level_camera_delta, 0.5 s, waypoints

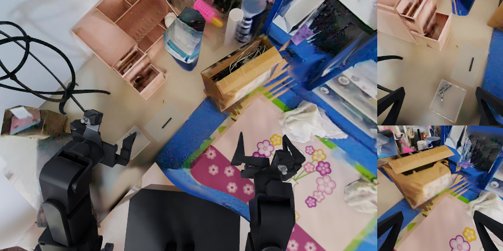R 144 483 46, 6 37 93, 100 1 -7, 99. L -225 496 75, 21 75 63, 93 5 -37, 99. Camera 630, -7 98 16, 100 7 0

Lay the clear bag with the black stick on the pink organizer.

L588569533447540527500
